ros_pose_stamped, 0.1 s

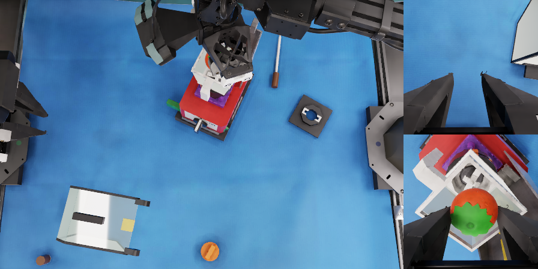R 110 -30 230, 0 1 -100, 95 33 0, 39. L -8 262 226, 0 -50 -87, -100 -2 1, 24. Camera -153 3 790, 22 -1 -97, 1 -100 1
right_pose: {position: {x: 0.1102, y: -0.0297, z: 0.2303}, orientation: {x: -0.581, y: -0.814, z: -0.006, w: 0.004}}
right_gripper: {position: 0.0393}
left_pose: {position: {x: -0.0079, y: 0.2616, z: 0.2257}, orientation: {x: 0.689, y: -0.676, z: 0.181, w: 0.186}}
left_gripper: {position: 0.0241}

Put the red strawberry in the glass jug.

right_pose: {position: {x: 0.1073, y: -0.0316, z: 0.2247}, orientation: {x: -0.579, y: -0.815, z: 0.002, w: 0.001}}
right_gripper: {position: 0.0000}
left_pose: {position: {x: -0.0081, y: 0.2617, z: 0.2259}, orientation: {x: 0.689, y: -0.677, z: 0.182, w: 0.186}}
left_gripper: {position: 0.0253}
